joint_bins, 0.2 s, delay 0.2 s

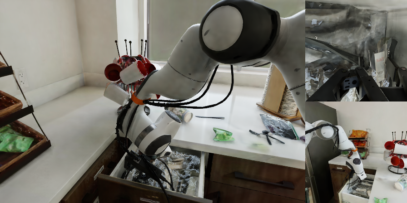R joints -10 37 15 -120 80 172 -21, 603 23 -121, 36 29 -89, 75 47 46, 40. Camera 83 363 467, 70 -61 -37, -65 -76 1

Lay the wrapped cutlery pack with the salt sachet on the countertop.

131 132 127 131 128 132 128 118
